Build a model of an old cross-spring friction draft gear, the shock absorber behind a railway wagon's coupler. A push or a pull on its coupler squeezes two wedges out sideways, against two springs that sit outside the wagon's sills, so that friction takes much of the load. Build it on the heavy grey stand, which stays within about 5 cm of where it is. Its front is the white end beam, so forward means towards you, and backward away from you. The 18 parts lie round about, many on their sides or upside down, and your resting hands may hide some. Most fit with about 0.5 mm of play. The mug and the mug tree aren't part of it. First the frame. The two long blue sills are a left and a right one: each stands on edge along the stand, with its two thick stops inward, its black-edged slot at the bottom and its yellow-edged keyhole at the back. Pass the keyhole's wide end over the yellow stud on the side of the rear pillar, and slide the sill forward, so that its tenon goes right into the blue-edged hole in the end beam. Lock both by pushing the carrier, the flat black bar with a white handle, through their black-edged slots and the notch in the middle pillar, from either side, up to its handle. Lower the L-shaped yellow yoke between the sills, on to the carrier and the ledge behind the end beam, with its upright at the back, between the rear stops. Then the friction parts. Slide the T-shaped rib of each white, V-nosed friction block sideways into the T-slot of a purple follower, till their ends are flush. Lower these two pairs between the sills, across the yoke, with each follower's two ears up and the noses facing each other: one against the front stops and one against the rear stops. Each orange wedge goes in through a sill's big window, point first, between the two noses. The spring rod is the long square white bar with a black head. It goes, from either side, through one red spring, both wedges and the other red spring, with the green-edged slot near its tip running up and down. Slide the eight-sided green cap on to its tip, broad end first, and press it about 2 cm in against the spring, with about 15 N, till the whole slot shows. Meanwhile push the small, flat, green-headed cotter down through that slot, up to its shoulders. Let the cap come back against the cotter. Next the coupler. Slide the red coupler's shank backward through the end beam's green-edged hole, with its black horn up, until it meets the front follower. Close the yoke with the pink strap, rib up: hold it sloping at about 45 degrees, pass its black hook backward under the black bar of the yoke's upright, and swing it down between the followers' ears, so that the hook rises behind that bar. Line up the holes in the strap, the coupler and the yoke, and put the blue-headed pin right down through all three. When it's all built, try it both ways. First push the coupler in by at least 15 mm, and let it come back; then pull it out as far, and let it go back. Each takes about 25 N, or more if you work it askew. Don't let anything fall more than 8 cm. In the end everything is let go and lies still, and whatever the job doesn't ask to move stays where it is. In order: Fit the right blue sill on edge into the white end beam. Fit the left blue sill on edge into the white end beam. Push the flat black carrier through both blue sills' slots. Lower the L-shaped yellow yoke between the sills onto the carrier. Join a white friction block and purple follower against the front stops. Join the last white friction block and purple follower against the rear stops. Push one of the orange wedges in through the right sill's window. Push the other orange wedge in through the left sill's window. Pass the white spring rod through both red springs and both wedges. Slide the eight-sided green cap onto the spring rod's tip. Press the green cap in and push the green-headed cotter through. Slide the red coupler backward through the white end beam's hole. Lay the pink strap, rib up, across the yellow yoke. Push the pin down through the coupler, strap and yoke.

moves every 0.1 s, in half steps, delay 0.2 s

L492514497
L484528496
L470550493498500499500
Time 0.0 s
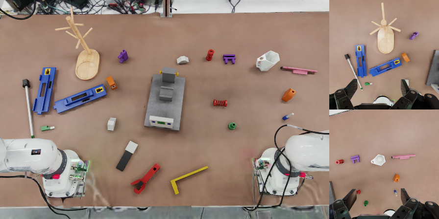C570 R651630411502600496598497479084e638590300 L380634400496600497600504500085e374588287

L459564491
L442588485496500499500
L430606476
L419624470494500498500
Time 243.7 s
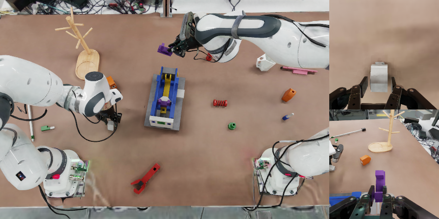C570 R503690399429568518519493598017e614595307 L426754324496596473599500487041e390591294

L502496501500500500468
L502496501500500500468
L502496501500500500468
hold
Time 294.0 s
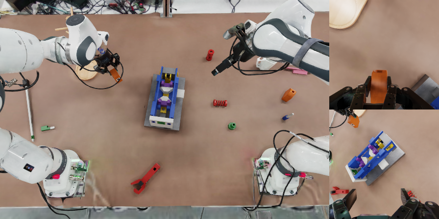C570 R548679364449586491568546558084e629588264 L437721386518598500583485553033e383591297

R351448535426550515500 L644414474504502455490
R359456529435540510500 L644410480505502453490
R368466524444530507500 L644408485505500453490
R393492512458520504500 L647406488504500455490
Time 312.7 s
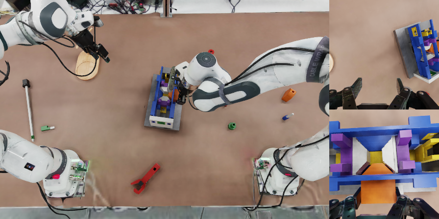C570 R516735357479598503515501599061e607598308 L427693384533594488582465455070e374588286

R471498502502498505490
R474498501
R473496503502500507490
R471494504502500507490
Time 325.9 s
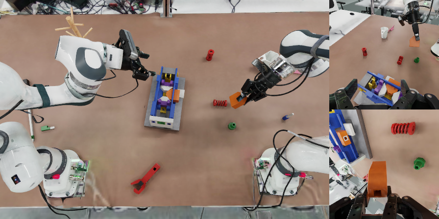C570 R581705338437563455575563482033e635586276 L487675366576560523532495406085e370587275

R328444528500476551490 L498496506
R327442537500478551490 L499496504
R329442548501480549490
R330442557503482550490
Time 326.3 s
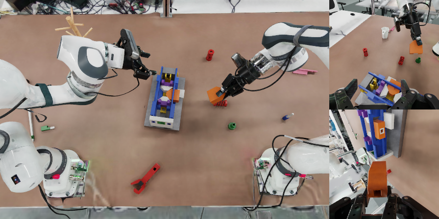C570 R555697340427546450557582492033e631587287 L487675367576560524533496406085e371587276

R336442574502484548490
R342444589502486546490
R359448595503488539490
R371454595502488535490
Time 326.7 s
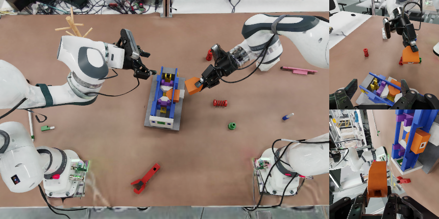C570 R530689349420530447536593499033e624591302 L487675367576560525533497406085e371587276

R396460579499490525490
R415462565499490521490
R436466547498492516490
R449466535497492514490
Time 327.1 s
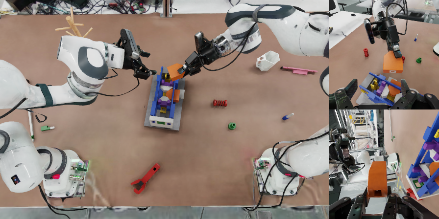C570 R512685362418519446521598502033e617599316 L487675367576560525533497406085e371587276

R468468518497494509490
R480472508495494507490
R490474498496494505490
R493474495496494505490
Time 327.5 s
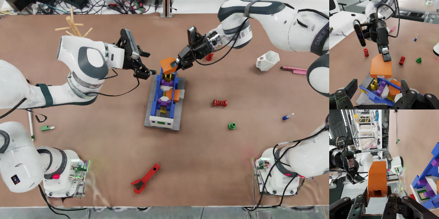C570 R505683368418515446516599503033e614604322 L487675367576560525533497406085e371587276

R496474494496494505490
R496476494497494503490
R497480497495496502490
R498488499
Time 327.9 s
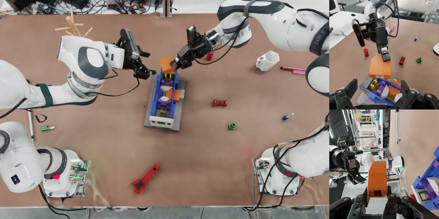C570 R505682368418515445515599504033e614604322 L487675367576560525533497406085e371587276

R502494501
R503498503
R503500503
hold
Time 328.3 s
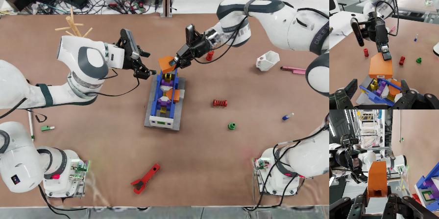C570 R504680367419513443513599503033e614604323 L487675367576560525533497406085e371587276

hold
hold
hold
hold
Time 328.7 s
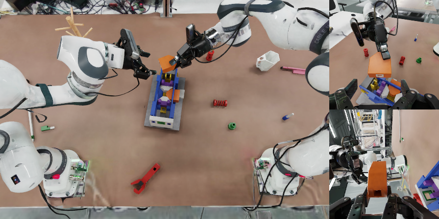C570 R504680368418512444514599501033e614605323 L487675367576560525533497406085e371587276

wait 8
L515510506
L529522513499502497500
L541530517
L547538522
L547540524
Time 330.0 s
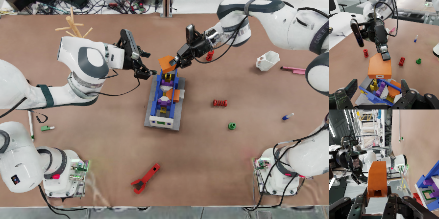C570 R504680368419512443514599501033e614605323 L488675367577559525533497406085e372587277

L544538525
L539534523
L533530521
L530526517
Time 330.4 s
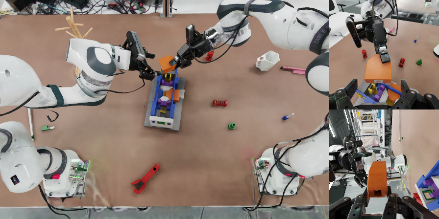C570 R504680368419512443514599501033e614605323 L493678368577559524532496405085e377587280

L528524517
L527522514
L525522513
L519520513
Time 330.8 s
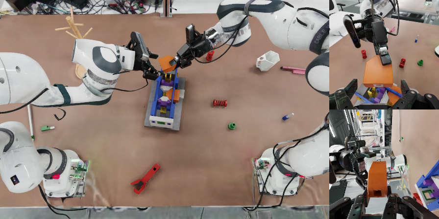C570 R504680368419512443514599501033e614605323 L496681370577559524532496405085e381587282

L515518512
L513516511
L511514510
L512514509502500501494
